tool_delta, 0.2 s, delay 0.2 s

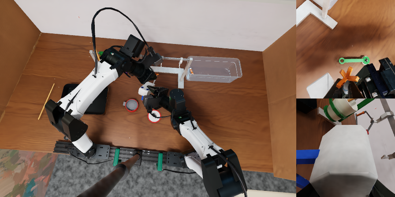R 11 687 292, -70 33 64, 17 -79 59, 41. L 34 606 325, 66 75 8, 46 -31 -83, 5. Camera 871, 1 94 34, 100 -1 0

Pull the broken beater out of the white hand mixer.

R484506498496492501459 L494501496501498499495
